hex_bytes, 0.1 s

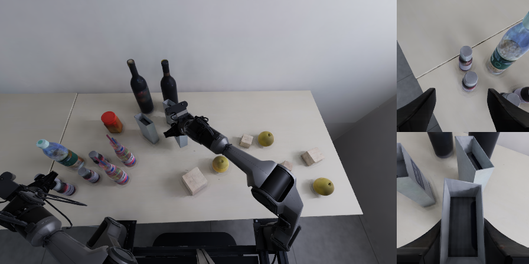R -59 662 397, -30 79 53, 88 1 48, 38. L -507 625 122, -56 76 33, 51 0 86, 64. Camera 861, 2 88 48, 100 -2 0

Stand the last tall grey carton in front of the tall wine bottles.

8207A08B7800800800AA980080080080080080058B
